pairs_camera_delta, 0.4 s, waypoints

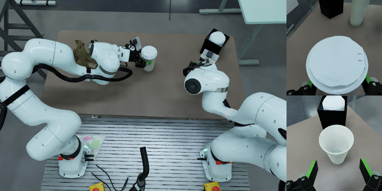R 334 -156 1181, 38 -36 85, 88 44 -21, 89. L 29 -221 1262, 83 1 55, 27 86 -43, 81. Camera 1164, 0 -43 -90

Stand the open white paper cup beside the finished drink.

R: position x=+19 y=-21 z=+49 rotation rx=-0.1 ry=-0.1 rz=+0.0 grip=-1 | L: position x=-7 y=+0 z=-4 grip=+8
